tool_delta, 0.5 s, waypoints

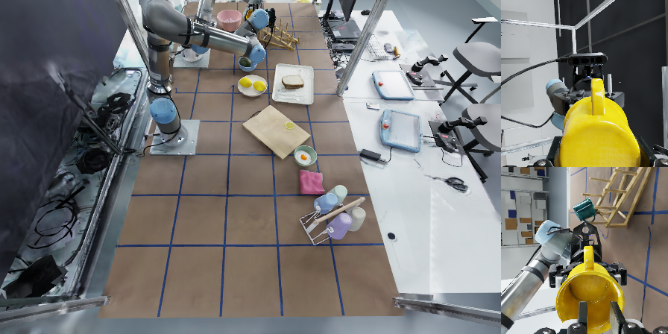R 25 661 1341, -8 43 90, 4 90 -43, 25. L 14 693 1420, 9 -42 -90, -5 -91 42, 66. Camera 1010, 0 87 49, 100 -1 0

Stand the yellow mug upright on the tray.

R496496514501500500539 L500500500500500500460
